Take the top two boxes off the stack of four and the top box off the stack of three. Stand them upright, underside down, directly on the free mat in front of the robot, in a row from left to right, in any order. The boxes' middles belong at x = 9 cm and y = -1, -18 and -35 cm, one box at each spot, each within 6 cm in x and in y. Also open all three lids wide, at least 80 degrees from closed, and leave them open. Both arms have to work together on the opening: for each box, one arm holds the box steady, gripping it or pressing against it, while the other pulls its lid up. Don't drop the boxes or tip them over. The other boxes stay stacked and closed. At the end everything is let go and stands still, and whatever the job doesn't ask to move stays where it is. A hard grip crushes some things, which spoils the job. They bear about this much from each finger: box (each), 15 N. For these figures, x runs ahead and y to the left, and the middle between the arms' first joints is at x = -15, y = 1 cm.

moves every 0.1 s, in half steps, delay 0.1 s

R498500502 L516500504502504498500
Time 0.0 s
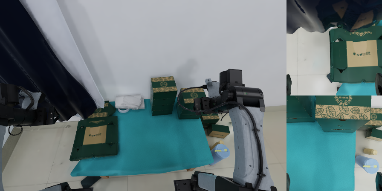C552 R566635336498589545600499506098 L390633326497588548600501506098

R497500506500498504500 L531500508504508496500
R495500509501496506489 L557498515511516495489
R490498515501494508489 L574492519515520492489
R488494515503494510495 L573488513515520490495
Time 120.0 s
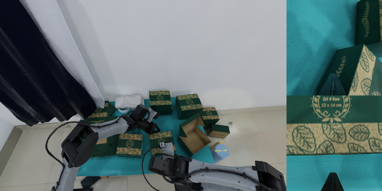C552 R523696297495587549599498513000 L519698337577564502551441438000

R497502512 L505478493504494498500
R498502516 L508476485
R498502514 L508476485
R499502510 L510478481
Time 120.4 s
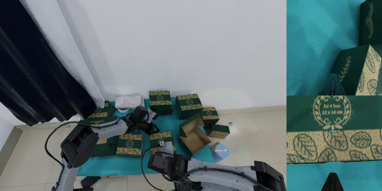C552 R523696300496587550599498512000 L518698336577564504552441438000

R497502508 L511480479
R497502508 L511482475
R496502504 L509482477
R496502504 L509484477
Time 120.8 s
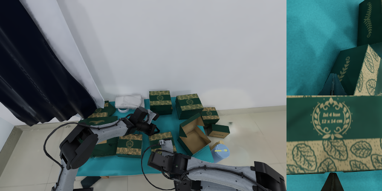C552 R523696300496587549599498513000 L519697336577564506553442438000

R495500505 L511486473
R495500505 L511486475
R495498505 L511486475
R495498505 L511486475
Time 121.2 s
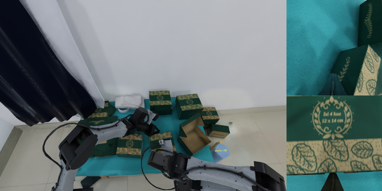C552 R523697300496588548599497513000 L518697336577564507553442438000

R495498505 L511486475
R497496506 L511486475
R498496504 L513486475
R498494504 L513488477498504498500
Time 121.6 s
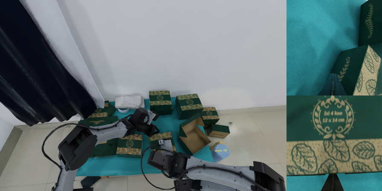C552 R523697300496588547599497514000 L518697335576564509555443439000

R498494504 L511490479496506498500
R499494506 L508496483496506498500
R499494506 L506500487496506498500
R499494506 L506500487496504498500
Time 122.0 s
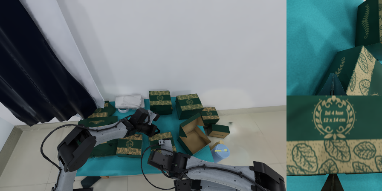C552 R523697300495588547599498514000 L519696334577564509555443439000

R500494504 L506500487496504498500
R500494504 L503500488
R500494504 L505500489
R500494504 L505500489
R500494504 L503500488
R500494504 L503500488
R500494504 L503500488
R500494504 L503500488
R498494504 L503502488
R498494504 L503502490
R498494504 L503502490
R500494504 L503502490
R497492506 L503502490
R497488506 L503502490
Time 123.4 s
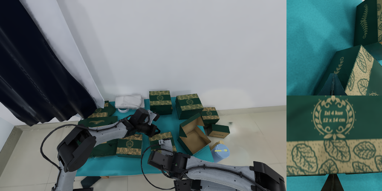C552 R523697300496588547599497514000 L519695334577563508554443439000

R495484505 L503502492
R495478505506500503500 L503502492
R495476505505500505500 L503502492
R495476505505500505500 L503504492
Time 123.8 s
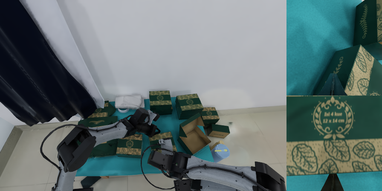C552 R523695300496588548599497514000 L519695334577563508554442438000

R495480505506500503500 L503504492
R496488504 L503504492
R496494504 L503504492
R496496502 L503504492
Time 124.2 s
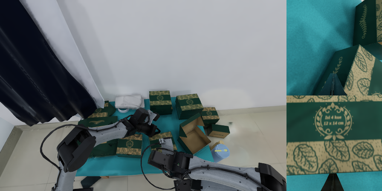C552 R523693301496587549599497515000 L519695334577563508554442438000

R496498502 L503504492
R496498502 L503504492
R496498502 L503504492
R496498502 L503504492
R496498502 L503504492
R496498502 L503504492
R496498502 L503504492
R496498502 L503504492
R496498502 L503504492
R496498502 L503504492
R496490504504502502500 L503504492
R496482504510502503500 L503504492
R495464509519502506500 L503504492
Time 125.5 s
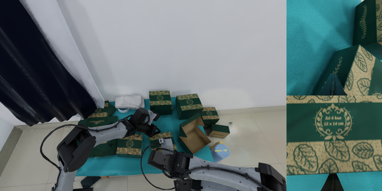C552 R523692301496586551599496515000 L519695334577563508554442438000

R496452516527502507500 L503506492
R495446522531502508500 L503506492
R495448524532502506500 L501506494
R497458522528502503500 L501508494
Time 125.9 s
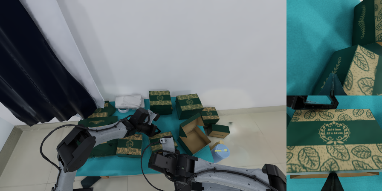C552 R522682305492575565599498515000 L520695334578563508553442438000

R500474516520502502500 L501508494
R502498504506500499500 L498508498
R501518492496498496500 L496510502
R500528486491496495500 L495512505
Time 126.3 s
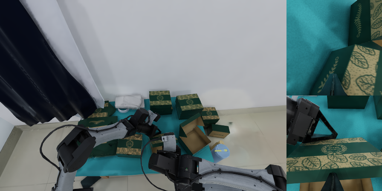C552 R522674309492565576599499511000 L520694332578562506551441438000

R500532484487494494500 L495512505
R498536482485494494500 L493512507
R498536482485494494500 L493512507
R498534482484494496500 L495512507
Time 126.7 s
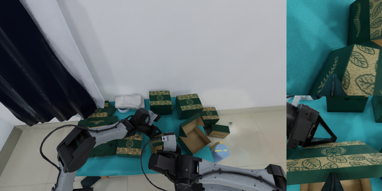C552 R522674309492564577599499511000 L520694332579562506551441438000

R498532482484494496500 L495510507
R500532484486494496500 L495510507
R500530484486494498500 L495510507
R500526486488496499500 L495508507
R499522488490496497500 L495510505
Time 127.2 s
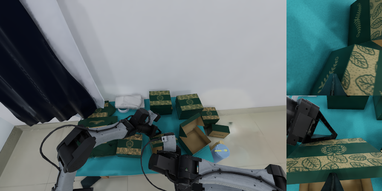C552 R522675308492566575599499512000 L520694332578562506551441438000

R499520490492496499500 L495508505
R499518492492496499500 L495508505
R499516492494498499500 L496508504
R499512494 L498508504
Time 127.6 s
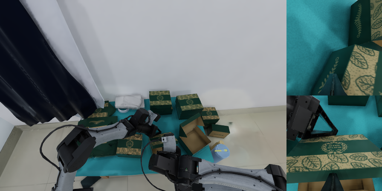C552 R522677308491567573599499513000 L520694332578562507552441438000

R500510496 L496508504
R500510496 L496508504
R500508496 L498508504
R500508498 L498508504
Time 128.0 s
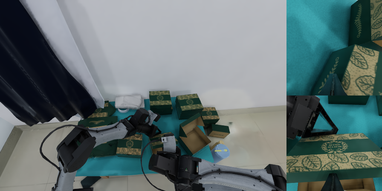C552 R522677307491568573599499513000 L520694333578562507552441438000

R500508498 L498508504
R500506498 L498508504
R500506498 L498508504
R500506498 L498508502
R500506498 L498508502
R500506498 L498508502
R500506498 L496508502
R500504498 L496508502
R500504498 L498508502
R500504498 L496508502
R500504498 L498508502
R500504498 L498508502
R500504498 L495506507
L494502513
R501496490 L493488523
R504490482498498500500 L490476531
R507492477500496500500 L475462527
R509490479504496502500 L460446530506496497500
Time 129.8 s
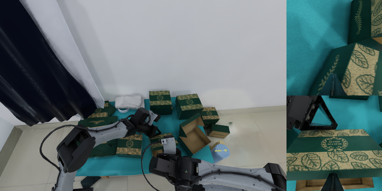C552 R522679304492571570599496516000 L519694331577564502552440439000

R508500481505498505500 L437442523511492493500
R512510485505500507500 L420438513515490492500
R513514491507504505500 L423438517517490490500
R513512493508506503500 L430440510520488488500
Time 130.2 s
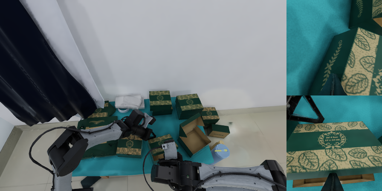C552 R523683300489572569598497520000 L509694325575566499553439441000

R509510495509506505500 L433440506522484484500
R508508499509506505500 L439442509520482486500
R507500505510506503500 L456446499520472482500
R503490508509504505500 L471452489523462479500
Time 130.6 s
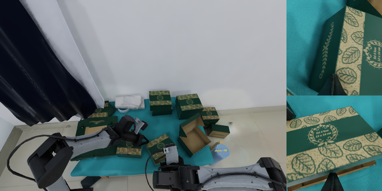C552 R525687297489572568598498519000 L500692317579562504551439439000

R501486510512504503500 L477456491518458482500
R501486510512502503500 L489462489516452482500
R499482510512502503500 L496468498516448480500
R499482510510502503500 L497470510514448482500
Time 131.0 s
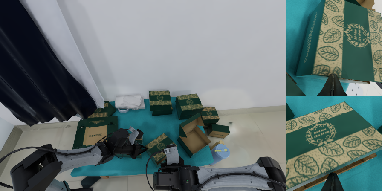C552 R525687297489571569598498518000 L500692304583554515551438440000

R499486510508502503500 L499464528514446482500
R499488506506502501500 L500464536516446482500
R500492504 L501460540516448482500
R498494502 L499464544514452484500
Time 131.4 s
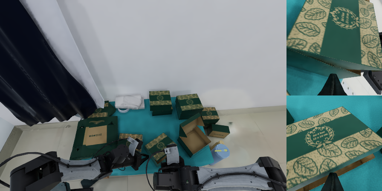C552 R525686298489569572599498517000 L502692297583548527554437444000

R498494500 L496466550512454483500
R496494500 L496470550512458485500
R496496500 L494472548512460487500
R496494500 L497470546512462485500
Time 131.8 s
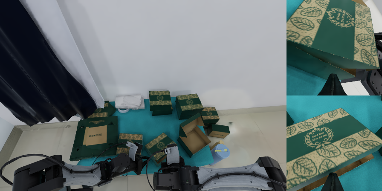C552 R525685299490569572599497517000 L503692296582545536557437448000

R496494500 L497468544512464485500
R496496500 L495468546510466487500
R496498500 L492466551510470487500
L494464554510472487500
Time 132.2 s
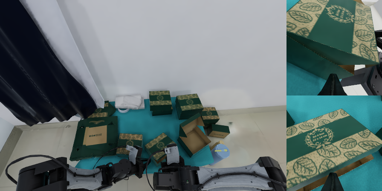C552 R525685299489568572599498517000 L503692294581542541559437450000

L494466554507476489500
L494466550507478489500
L496464550507478489500
L497468542507482491500
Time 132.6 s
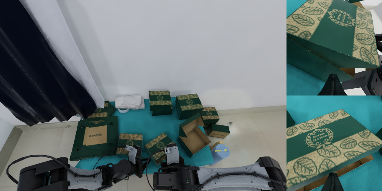C552 R525685299489568572599498517000 L503692296580541544560436451000

L498472536507484493500
L503474525505490493500
L506478515503496492500
L507482509
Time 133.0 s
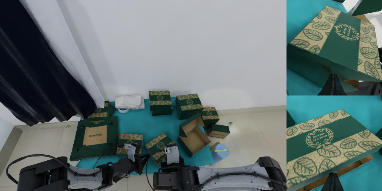C552 R525685299489568572599498517000 L502690300577538551561436454000

L506490503
L504494498
L502496496
L502496496
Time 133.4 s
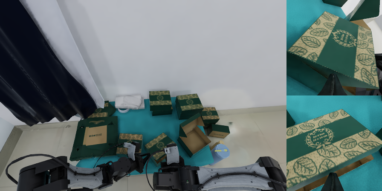C552 R525685299489569572599498517000 L503688300578537551561435454000

L502496496
L502496496
L502496496
L502496498
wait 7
L496502500503500510500
L494504499504500517500
L492504499509502529500
L490504501513504540500
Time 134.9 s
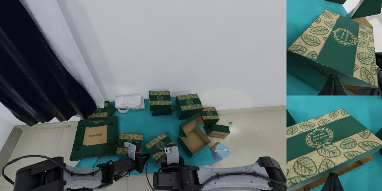C552 R525685299489569572599498517000 L502689300575544550565440454000

L487504505517504544500
L489500509519502545500
L492510515519502543500
L494518519520504539500
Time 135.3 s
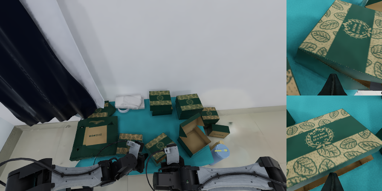C552 R525685299489569572599498517000 L500691301563559550577460450000

L496530520517504530500
L492548513511502525500
L493558507508500521500
L495554505506500515500
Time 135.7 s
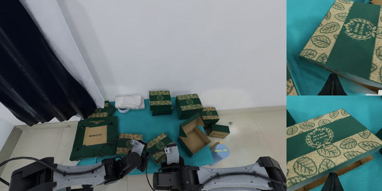C552 R525685299489569572599498517000 L501693303559562552579469447000

L503542512505500511500
L504536517503500512500
L507530525503500512500
L506528531503500510500
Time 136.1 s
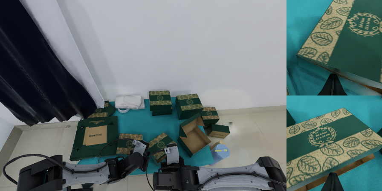C552 R525685299489569572599498517000 L503695305559561553579470446000

L504530533501500510500
L506530531501502510500
L508530531501502510500
L511530529499502510500
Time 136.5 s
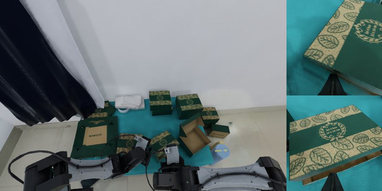C552 R525685299489569572599498517000 L505695311558560554580471447000

L509532527499502510500
L507534525499502512500
L496536516499504512500
L487534505499504512500
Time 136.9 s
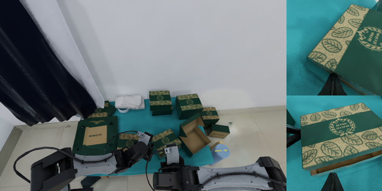C552 R525685299489569572599498517000 L508694315559560555579471447000

R506504499 L479526493499504512500
R510510497500498500500 L474518483499502512500
R519520496 L473506475497502512500
R525528493500496498500 L477496473499502508500
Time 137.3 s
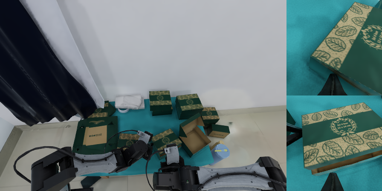C552 R525685299488569572599499517000 L506694315558562554580472447000

R531536494500494496500 L481494476499500506500
R529534493500496496500 L481504474499500508500
R527530495500496496500 L481512476499498510500
R525530495501498494500 L482510480499498508500
